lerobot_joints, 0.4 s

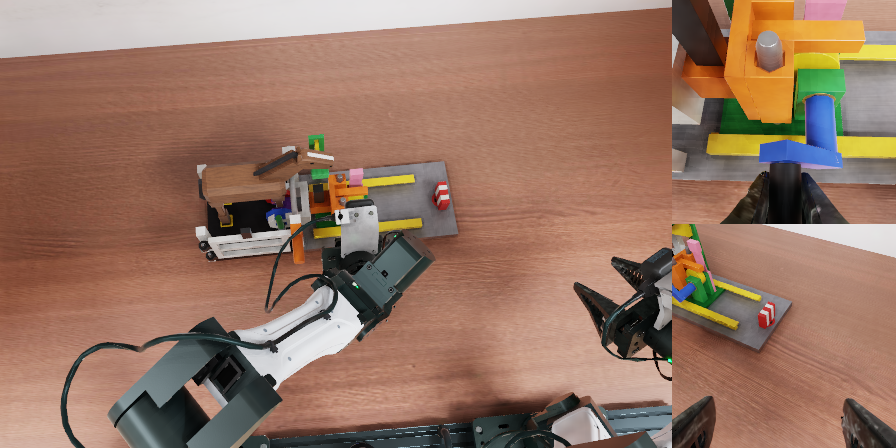R joints -66 61 44 -78 -64 -96, 192 -302 218, 79 42 -45, 47 -88 0, 60. L joints -53 101 52 -10 -36 -44, 313 6 80, 71 4 -70, 4 -100 -1, 12. Camera 49 61 910, 33 -4 -94, -8 -100 1
{"right_j1.pos": -65.7, "right_j2.pos": 61.3, "right_j3.pos": 43.6, "right_j4.pos": -78.2, "right_j5.pos": -63.9, "right_j6.pos": -96.3, "right_grip.pos": 62, "left_j1.pos": -52.7, "left_j2.pos": 101.4, "left_j3.pos": 52.2, "left_j4.pos": -10.3, "left_j5.pos": -36.5, "left_j6.pos": -44.1, "left_grip.pos": 13}

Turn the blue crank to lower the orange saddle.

{"right_j1.pos": -65.7, "right_j2.pos": 61.3, "right_j3.pos": 43.6, "right_j4.pos": -78.2, "right_j5.pos": -63.9, "right_j6.pos": -96.3, "right_grip.pos": 62, "left_j1.pos": -51.3, "left_j2.pos": 101.9, "left_j3.pos": 48.1, "left_j4.pos": -4.8, "left_j5.pos": -34.9, "left_j6.pos": -42.6, "left_grip.pos": 0}
